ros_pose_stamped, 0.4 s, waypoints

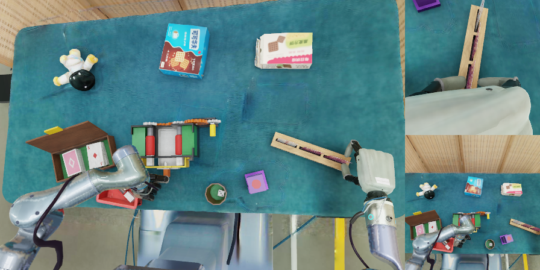R 353 -498 95, 21 48 -85, 97 -19 13, 17, tips -4 98 109, -20 124 138, -25 92 89, -46 87 89, -60 89 72. L 279 31 39, 29 -63 -72, -12 72 -68, 0, tips 19 96 101, 46 113 126, 43 85 81, 56 87 66, 71 88 55. Camera 342 -253 906, 10 19 -98, 1 -98 -19
right_pose: {position: {x: 0.3528, y: -0.4976, z: 0.0952}, orientation: {x: -0.732, y: -0.624, z: -0.246, w: 0.120}}
right_gripper: {position: 0.0166}
right_thumb: {thumb_x: -0.0043, thumb_y: 0.0976, thumb_z: 0.1092}
right_index: {index_x: -0.0196, index_y: 0.1244, index_z: 0.1378}
right_middle: {middle_x: -0.0250, middle_y: 0.0915, middle_z: 0.0892}
right_ring: {ring_x: -0.0457, ring_y: 0.0871, ring_z: 0.0887}
right_little: {little_x: -0.0596, little_y: 0.0888, little_z: 0.0716}
left_pose: {position: {x: 0.2787, y: 0.0312, z: 0.0395}, orientation: {x: -0.109, y: 0.921, z: -0.357, w: 0.113}}
left_gripper: {position: 0.0000}
left_thumb: {thumb_x: 0.0194, thumb_y: 0.0963, thumb_z: 0.1006}
left_index: {index_x: 0.0462, index_y: 0.1129, index_z: 0.1264}
left_middle: {middle_x: 0.0433, middle_y: 0.0852, middle_z: 0.0813}
left_ring: {ring_x: 0.0558, ring_y: 0.0871, ring_z: 0.0661}
left_little: {little_x: 0.0714, little_y: 0.0876, little_z: 0.0554}

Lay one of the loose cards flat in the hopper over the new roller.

right_pose: {position: {x: 0.3542, y: -0.4980, z: 0.0737}, orientation: {x: -0.733, y: -0.622, z: -0.244, w: 0.127}}
right_gripper: {position: 0.0138}
right_thumb: {thumb_x: -0.0044, thumb_y: 0.0976, thumb_z: 0.1096}
right_index: {index_x: -0.0196, index_y: 0.1246, index_z: 0.1379}
right_middle: {middle_x: -0.0250, middle_y: 0.0915, middle_z: 0.0891}
left_pose: {position: {x: 0.2603, y: 0.0327, z: 0.0936}, orientation: {x: -0.105, y: 0.922, z: -0.355, w: 0.110}}
left_gripper: {position: 0.0223}
left_thumb: {thumb_x: 0.0217, thumb_y: 0.0960, thumb_z: 0.1054}
left_index: {index_x: 0.0477, index_y: 0.1216, index_z: 0.1306}
